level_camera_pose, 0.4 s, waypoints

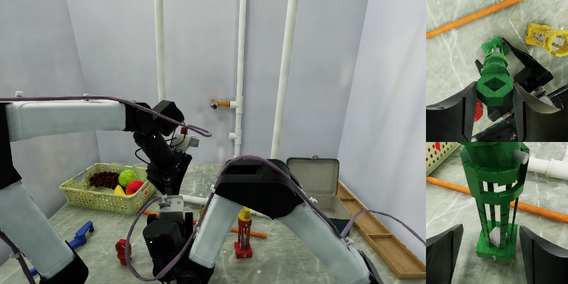R -116 477 561, -8 5 100, 100 1 8, 64. L -116 349 553, 30 88 38, 81 -3 -58, 38. Camera 520, 0 35 94, 100 0 0
R471619390492505600600501508064 L471587388530588538581497442038

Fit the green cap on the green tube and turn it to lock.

R471619390491505599600500509064 L471587389530588538581498442000
